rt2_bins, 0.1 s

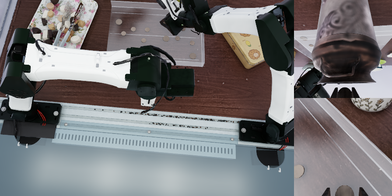R 394 -28 25, 42 57 -71, 81 -59 0, 35. L 136 9 174, 65 -2 -76, 2 100 0, 17. Camera -166 5 817, 30 1 -95, 9 -100 2

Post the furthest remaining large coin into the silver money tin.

0 128 128 127 128 128 128 162 128 128 128 128 128 128 221
